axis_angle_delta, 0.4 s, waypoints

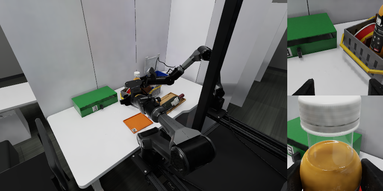R 391 55 203, 79 59 -17, 60 -80 0, 52. L 217 239 245, 87 -27 -41, -29 -96 1, 49. Camera -306 599 662, 64 -55 -54, -65 -76 0

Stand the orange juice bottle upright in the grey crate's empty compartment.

right position: 0.1 -0.2 -5.2; rotation: -0.27 0.94 -0.20 0.8; gripper: 1.1
left position: 0.0 0.0 0.0; rotation: -0.01 0.70 0.72 0.1; gripper: 5.0
